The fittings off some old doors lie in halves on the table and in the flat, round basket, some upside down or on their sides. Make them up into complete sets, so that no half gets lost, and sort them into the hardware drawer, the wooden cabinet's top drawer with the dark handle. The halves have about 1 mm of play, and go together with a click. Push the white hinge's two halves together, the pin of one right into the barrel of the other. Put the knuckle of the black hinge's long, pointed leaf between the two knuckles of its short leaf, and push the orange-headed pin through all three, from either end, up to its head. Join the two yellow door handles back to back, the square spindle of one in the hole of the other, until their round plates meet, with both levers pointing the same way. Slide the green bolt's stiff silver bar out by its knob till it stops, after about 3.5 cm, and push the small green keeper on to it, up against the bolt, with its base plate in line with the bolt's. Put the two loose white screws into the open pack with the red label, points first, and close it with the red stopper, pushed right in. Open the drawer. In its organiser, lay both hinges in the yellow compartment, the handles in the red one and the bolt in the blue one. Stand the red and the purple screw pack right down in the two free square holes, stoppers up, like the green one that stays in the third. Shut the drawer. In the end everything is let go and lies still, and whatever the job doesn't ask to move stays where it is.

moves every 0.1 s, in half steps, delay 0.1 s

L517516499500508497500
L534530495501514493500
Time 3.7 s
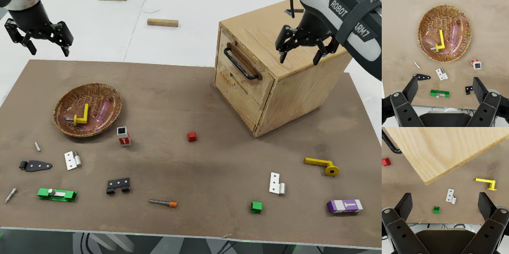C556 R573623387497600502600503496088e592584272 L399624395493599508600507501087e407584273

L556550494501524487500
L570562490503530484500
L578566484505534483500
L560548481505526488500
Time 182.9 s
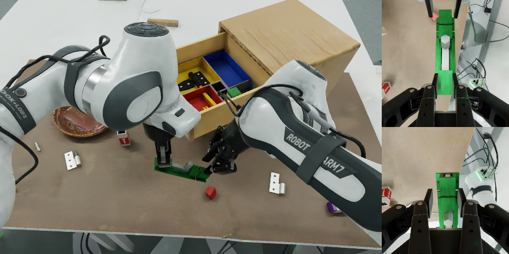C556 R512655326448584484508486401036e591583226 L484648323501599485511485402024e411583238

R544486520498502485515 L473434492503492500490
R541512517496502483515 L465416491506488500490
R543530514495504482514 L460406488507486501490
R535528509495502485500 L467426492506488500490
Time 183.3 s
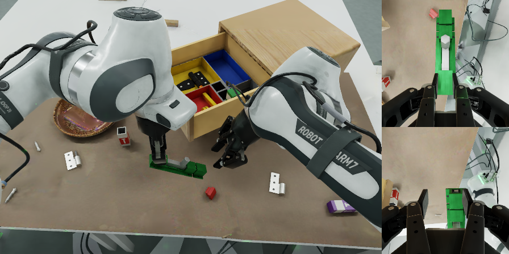C556 R517653329452587487506488401051e591583226 L480638322501599486515486402024e410583237

R536536511495504485509 L470426498506486500490
R539540510496504483509 L472424505506482500490
R545548513497506482508 L472414510507480501490
R535540512498504485500 L478430510506484500490
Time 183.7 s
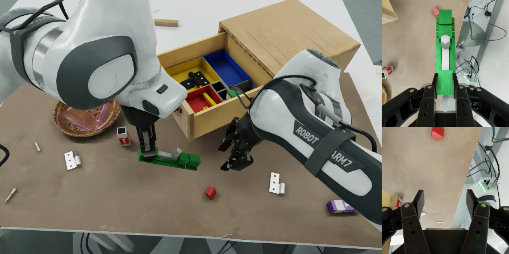C556 R522658330457589486503486401060e591583227 L476626321501599488522488403024e409584234

R536542513500506484506 L486428522508482499490
R538544515500506484507 L493426532508478499490
R545548516500506482506 L497418543508474499490
R536538513500504484500 L501438538506480500490
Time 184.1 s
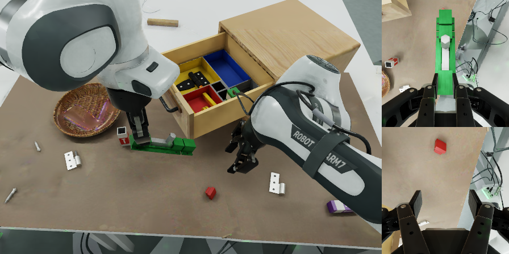C556 R528664332461591487500486401066e590583227 L474615323502600494532493405024e409583236

R536538513500506484506 L515448556504480498490
R539542513502506483506 L527456569504476498490
R546548514502506483506 L536454586506472500490
R536538511500504484500 L531466570504480501490
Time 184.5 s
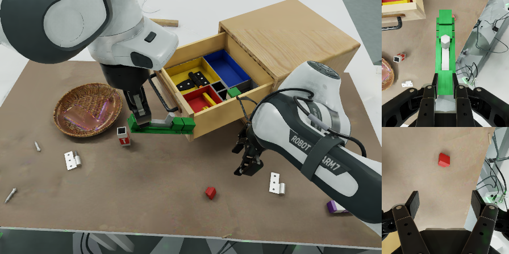C556 R533669333465593489497487401072e590583227 L476607330503600498543496410024e411583242

R538538512500506484505 L540474576506478500490
R539540513502506483505 L547482579506474500490
R546544514503506481505 L554482590508470497490
R536536511500504484500 L547486576507476495490
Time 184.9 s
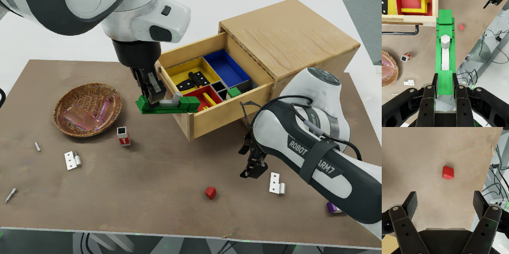C556 R538674334469595491493488401077e589583227 L480604339502600501554499416024e415582251

R539538510500506484505 L552494583508476494490
R543540512502506483505 L556498590511472494490
R549546514502506483505 L564500597514468493490
R553550512503506481505 L571506601515466492490
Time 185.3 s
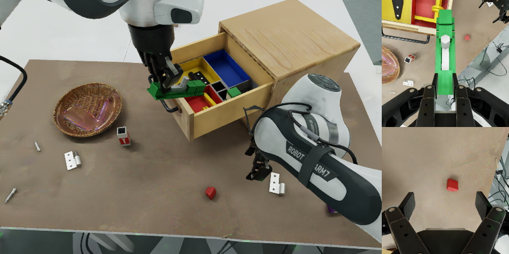C556 R544679335474596492490489401082e589583227 L486604349502600504565502424024e418583261

R556552512503508481505 L576510602515464489490
R553550512503508481505 L572512596515466489490
R556552512502508480500 L574516595513466488490
R556552512502506480500 L575518593515464486490
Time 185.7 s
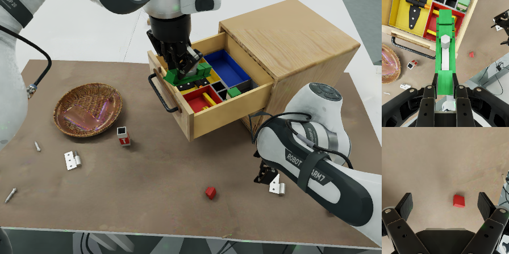C556 R552686336480598495485492401087e588583228 L493606361503599511578504437024e421585270

R553548512502506483500 L572516585513466488490
R553550512502506483500 L575518585515466486490
R556552512503508481500 L576520586516464485490
R552548511503506481500 L570518578515468486490
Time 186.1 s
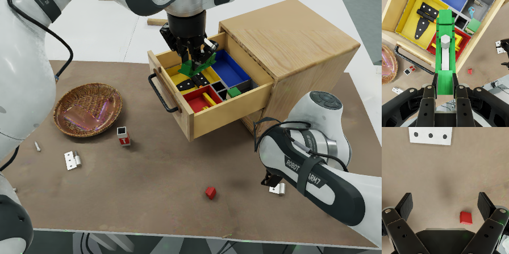C556 R560693337486599497481495402087e587583229 L501610372505598517588504453024e425588278

R552552511503506481500 L570524578513466485490
R554554511503506481500 L573526581515464484490
R547548510502506483500 L565522571515470484490
R546550509502506483500 L567526575515468484490
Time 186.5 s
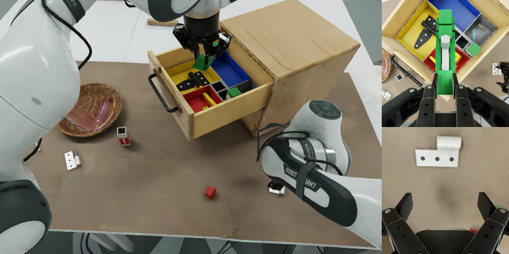C556 R567700338492600500477498403087e586582231 L508614382506597524595502470024e429591284

R542552510502506483500 L567528578516464482490
R535546509502504486500 L558522567515468484490
R522534509501502490500 L561528570516468482490
R512522508499500492500 L564532573516464479490
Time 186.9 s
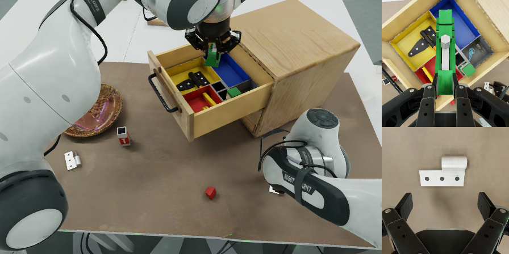C556 R573706338497600501474500403087e585582234 L515619390507595529599497487024e432595289

R506512508501500493500 L555526565515470484490
R505508507500500494500 L559532566514468481490
R505506507 L561536570516464479490
R505506507 L555528559514472481490
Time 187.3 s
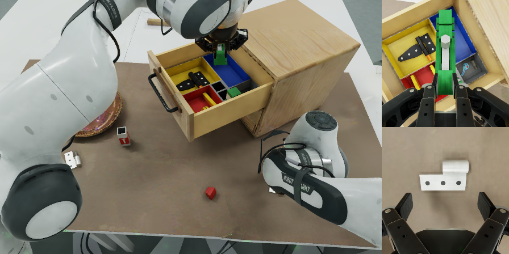C556 R573707338498600501474501404087e585582235 L521624399508593536599490505024e436598292

R505506507 L556536560516470479490
R503506505 L558540565517466478490
R502504507 L547530552514472481490
R500502506 L550542552516470479490
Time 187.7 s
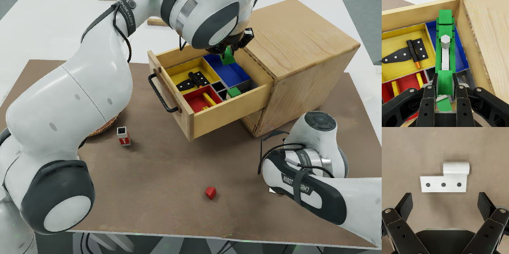C556 R574708338500600501474501403087e585582236 L527630406509590542596481521024e439602295

R499500507 L553548555517466475490
R498498506 L541536544514474481490
R498498506 L539548537513474479490
R497498503 L536556535516470476490
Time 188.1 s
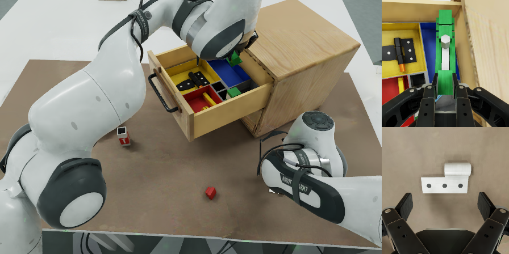C556 R574708339500600501474501403087e585582237 L533637412510588547589471534024e442605297

L529552528514474481490
L521548519512482484490
L513548509508490491490
L506550505508496494490
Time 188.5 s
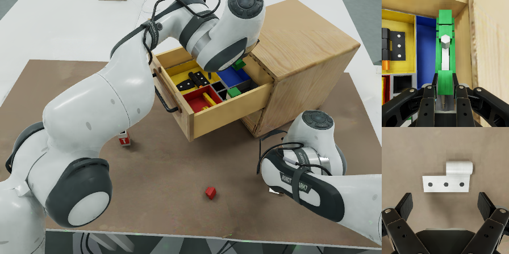C556 R573708340500600501474501403087e585582237 L536645415511585552582463543024e443606298

L502558504507500495490
L501562501505500497490
L500550500505502497490
L499542499507502498490
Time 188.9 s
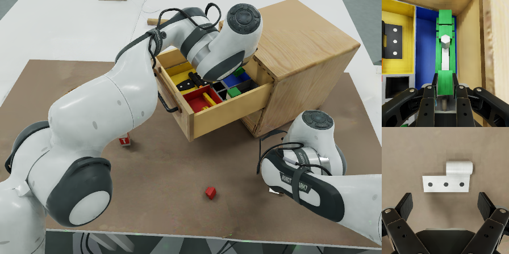C556 R573708340500600501474501403087e585582237 L536653416511585552581462544024e443606298

L500534500507502498490
L499530499505502497490
L500526497505502497490
L500518497505502497490
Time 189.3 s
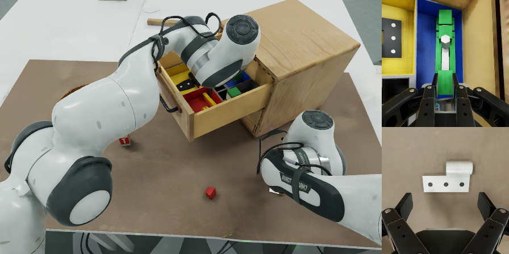C556 R573708340500600501474501403087e585582237 L536658416511585552581462544024e442606298

L500516497505502497490
L499514499505502497490
L500516500505502497490
L500514500505502497490
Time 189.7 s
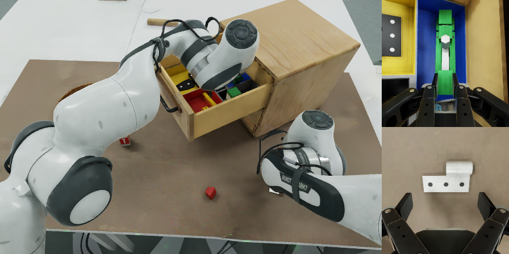C556 R573708340500600501474501403087e585582237 L536661416511585552581462544024e442606298

L500514500507502498490
L500510500507502498490
L501506499505502497490
L501504499505502497490
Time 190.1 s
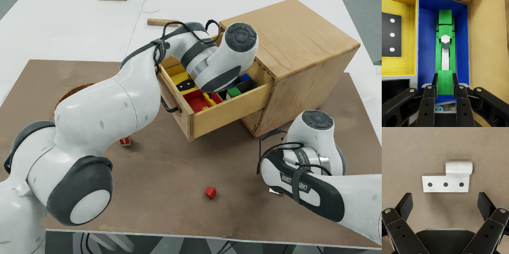C556 R573708339500600501474501403087e585582237 L536662416511585552581462544024e442606298

L501502499505502497490
L501502499505502497490
L501500499505502497514
L500500497505502497511
L498498496504500498511
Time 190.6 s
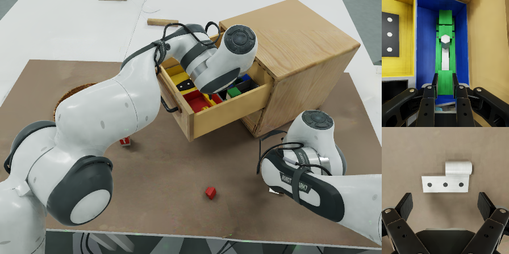C556 R573708339500600501474501403087e585582237 L537663417512583554581460543031e442606298

L495498493500500500505
L494502492
L497504495
L498508496
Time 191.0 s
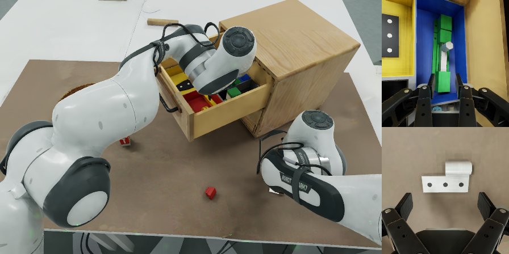C556 R573708339500600501474501403087e585582237 L536661416513583555581460542036e442605297

L499506499
L500504500
hold
hold
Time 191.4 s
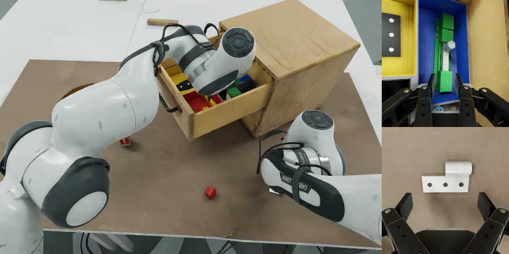C556 R573708339500600501474501403087e585582237 L536662416512583555581460542036e441604297

hold
L499488492
L497474482
L494446465
L488424447
L479410433
L470402428
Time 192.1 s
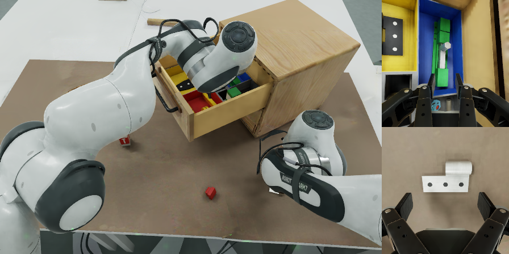C556 R573708339500600501474501403087e585582237 L536653412513582555580458543036e439601293

L445398435496498502500
L423394448493498502500
L399398454492496501500
L381402459490494499500
